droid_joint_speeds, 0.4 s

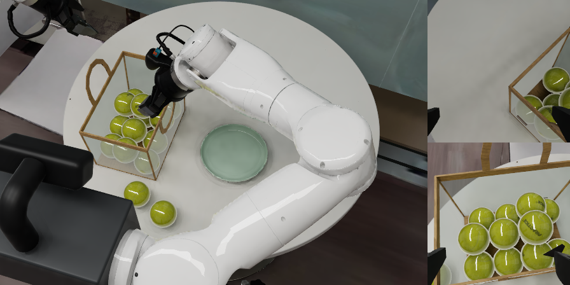R joints 26 -49 -28 -103 81 35 30, 424 15 282, 10 58 -80, 98 -18 0, 88. L joints -19 -36 23 -74 -73 43 -38, 582 239 307, 42 -42 -81, -71 -70 0, 87. Camera -200 -302 1165, 52 14 -84, 27 -96 1

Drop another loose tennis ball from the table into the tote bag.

[-0.04, 0.11, -0.16, -0.10, -0.18, -0.13, -0.05, 0.19, 0.00, 0.00, 0.00, 0.00, 0.00, 0.00, 0.00, 0.19]
